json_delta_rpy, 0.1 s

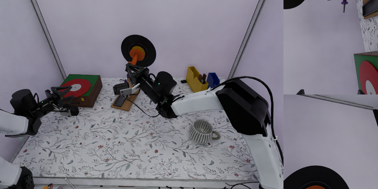R 414 72 307, 67 66 33, -37 -8 93, 14. L 382 345 192, 84 -54 -7, 1 13 -99, 56. Camera -166 -6 654, 76 3 -65, 3 -100 -2

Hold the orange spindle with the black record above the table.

{"right": {"position": {"x": -1.0, "y": 7.1, "z": -3.1}, "rotation": {"roll": -0.2, "pitch": -0.4, "yaw": 2.0}, "grip": 0.00}, "left": {"position": {"x": 4.7, "y": -10.6, "z": 11.1}, "rotation": {"roll": 0.3, "pitch": -2.5, "yaw": -3.9}}}
